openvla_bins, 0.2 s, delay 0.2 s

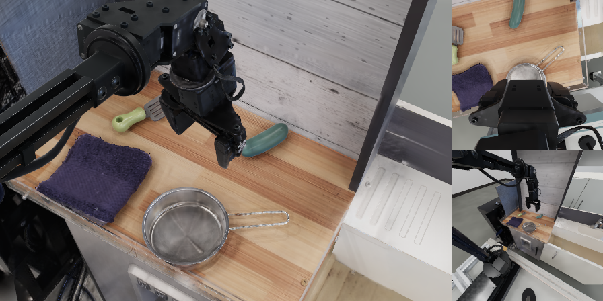R -21 -14 559, 7 55 84, 73 54 -41, 52. Camera 612, 0 -57 -82

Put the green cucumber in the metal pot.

138 120 147 132 135 134 255
